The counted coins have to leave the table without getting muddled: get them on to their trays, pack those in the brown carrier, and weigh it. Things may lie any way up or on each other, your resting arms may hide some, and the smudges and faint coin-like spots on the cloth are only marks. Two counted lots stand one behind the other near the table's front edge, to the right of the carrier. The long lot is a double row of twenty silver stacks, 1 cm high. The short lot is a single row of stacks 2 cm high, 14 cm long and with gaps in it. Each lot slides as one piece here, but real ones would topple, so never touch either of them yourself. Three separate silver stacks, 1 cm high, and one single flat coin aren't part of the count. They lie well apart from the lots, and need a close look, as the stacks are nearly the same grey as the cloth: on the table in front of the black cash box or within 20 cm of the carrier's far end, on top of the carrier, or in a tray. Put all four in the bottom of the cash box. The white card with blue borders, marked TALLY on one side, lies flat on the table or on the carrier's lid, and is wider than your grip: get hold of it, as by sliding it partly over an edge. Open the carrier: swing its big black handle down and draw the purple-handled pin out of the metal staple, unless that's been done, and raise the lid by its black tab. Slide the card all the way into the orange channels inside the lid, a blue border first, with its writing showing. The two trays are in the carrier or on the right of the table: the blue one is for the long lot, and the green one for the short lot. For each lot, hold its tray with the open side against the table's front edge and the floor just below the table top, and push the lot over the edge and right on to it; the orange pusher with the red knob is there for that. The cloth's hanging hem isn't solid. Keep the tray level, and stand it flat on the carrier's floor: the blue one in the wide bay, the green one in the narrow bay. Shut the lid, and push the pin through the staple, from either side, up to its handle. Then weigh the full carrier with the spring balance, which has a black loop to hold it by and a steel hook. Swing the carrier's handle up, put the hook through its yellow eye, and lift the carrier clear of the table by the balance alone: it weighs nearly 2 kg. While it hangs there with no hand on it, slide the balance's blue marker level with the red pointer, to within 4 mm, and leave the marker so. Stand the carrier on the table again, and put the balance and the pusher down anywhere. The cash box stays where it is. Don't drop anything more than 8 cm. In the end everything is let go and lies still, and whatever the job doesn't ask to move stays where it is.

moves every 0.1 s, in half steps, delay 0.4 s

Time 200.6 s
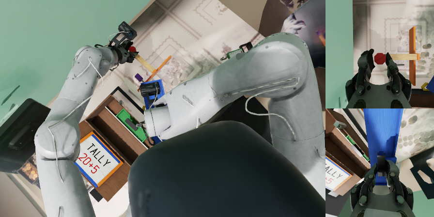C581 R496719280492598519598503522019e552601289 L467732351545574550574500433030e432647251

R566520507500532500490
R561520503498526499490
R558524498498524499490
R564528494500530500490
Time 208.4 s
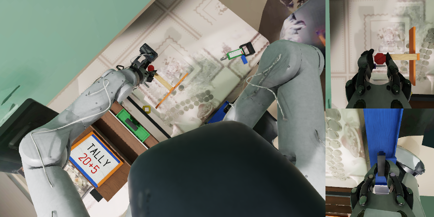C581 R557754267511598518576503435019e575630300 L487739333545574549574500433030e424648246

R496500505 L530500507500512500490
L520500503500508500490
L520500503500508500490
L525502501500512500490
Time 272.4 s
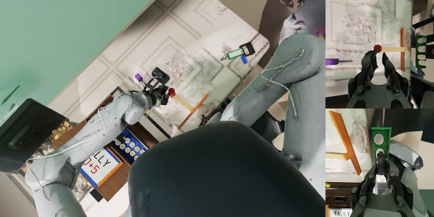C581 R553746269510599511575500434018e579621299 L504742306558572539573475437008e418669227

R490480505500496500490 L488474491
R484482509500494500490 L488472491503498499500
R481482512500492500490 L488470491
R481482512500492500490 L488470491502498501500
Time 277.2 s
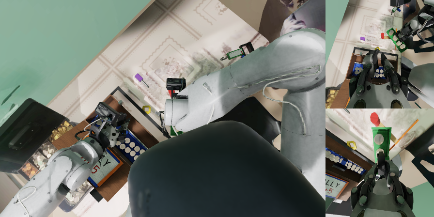C581 R513722283501599515600500500018e562601292 L467699274552559562582486444004e391633174

R478494501502488501490 L479504477503498499500
R476496502502488501490 L478502479
R475498497500488500490 L479502477503498499500
R474498495500490500490e473488486 L478500479504496499500
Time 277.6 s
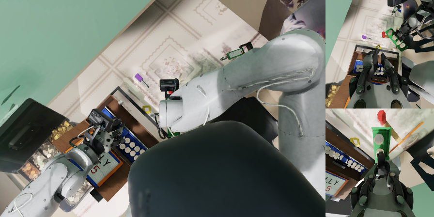C581 R508721282500599514600499507018e559601291 L463699270552557564582487444004e392627170

R477498494500490500490e471484481 L479504477
R477496498502488501490 L479504477503498499500
R477496500502488501490 L476502478504498499500
R477496498500490500490 L476504478
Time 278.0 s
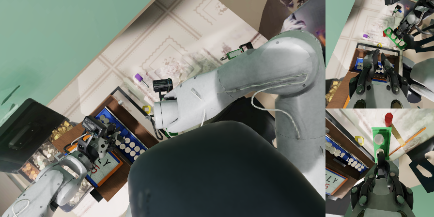C581 R504721282498599515599499515018e555600290 L459698266552554566583488445004e393621166

R476498496500490500490e475488482 L476504478502496501500
R476498496500488500490e472486479 L476502478502494501500e507466498
R477496500502488501490 L476504478502494501500e506466500
R476496502502490501490 L479504477502496501500
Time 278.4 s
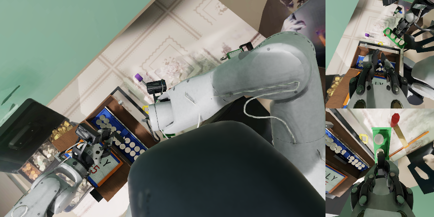C581 R500720281497599515598499522018e551598287 L455698261551552569584489446004e395616163

R475498497500490500490 L476504478502496501500
R476498496500488500490 L474504478501496503500
R477498494500488500490e480496486 L476502478501496503500
R477498494500490500490e480494486 L478502479502496501500
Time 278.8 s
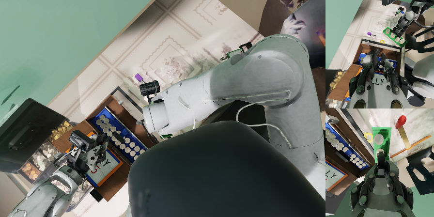C581 R496720280496599514596499529018e547597285 L450698258549550571585490449004e396610162

R477498498502490501490 L475504480504496501500
R477498498502490501490 L476506478
R477498494500488500490 L476504478503496499500
R475500493500488500490 L476504478
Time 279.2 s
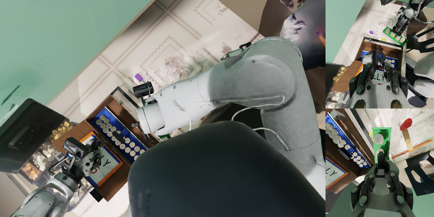C581 R492720279496599513593499536018e544597283 L446698254546549574587492451004e398605160

R477500494500490500490 L474506478502496501500
R477500494500490500490 L474504478504496501500
R477500494500488500490 L476504478
R477500494499488502490 L476506478502498501500
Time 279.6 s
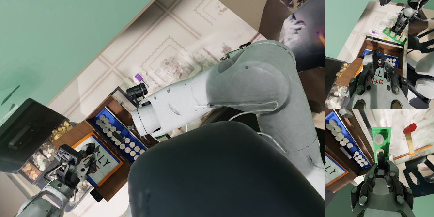C581 R488720279494599514590499543018e541597282 L442699250545547576588493452004e399602160

R476502491499490502490 L477508481503496499500
R476504489500490500490 L478512479503496499500
R475506487500488500490 L478514479
R475506487500488500490e490518503 L478514479502498501500
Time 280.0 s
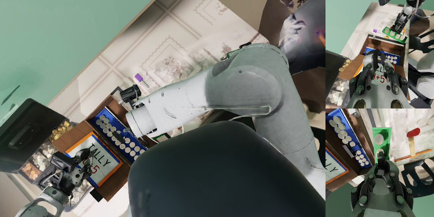C581 R484720278493599513587499549018e539598280 L437699246544545578588495454004e400600160

R475506487500490500490e493520506 L477512481504496499500
R475506487497490501490 L480512480
R477506487497490501490 L480514480503498499500
R478504490500490500490 L481512482
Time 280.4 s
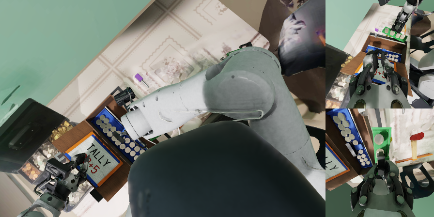C581 R479721276493599513583499556018e536600279 L433701242542543580589495455004e400600160

R479506488500490500490 L481516482502498501500
R478510485500490500490e490522503 L483520483503496499500e489514513
R478512485500490500490e492526505 L483522483e489518513
R477510481497490501490 L483522483503498499500
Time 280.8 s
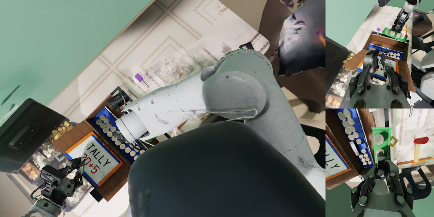C581 R475722274492599512579499561018e534603279 L429702238541541582590496457004e399602160

R476510483499490502490 L483520483
R476510483500490500490 L483522481502498501500
R478510484500490500490 L483522483
R480510486500490500490e493526506 L485522484503498499500
